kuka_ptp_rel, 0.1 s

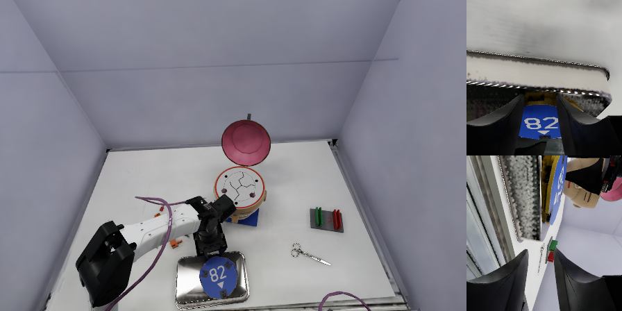R joints 114 134 80 -84 65 51, 24 -14 64, 95 9 -30, 30 3 95, 30. L joints -49 113 83 -59 -4 -62, 220 23 58, 5 1 -100, 24 -97 0, 40. Camera -46 -53 878, 65 -1 -76, -4 -100 -2

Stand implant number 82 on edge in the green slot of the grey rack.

R: GRIP(29.8)
L: PTP_REL {A1 -0.97, A2 -0.56, A3 -0.75, A4 0.23, A5 -0.22, A6 -0.96}
L: GRIP(40.0)
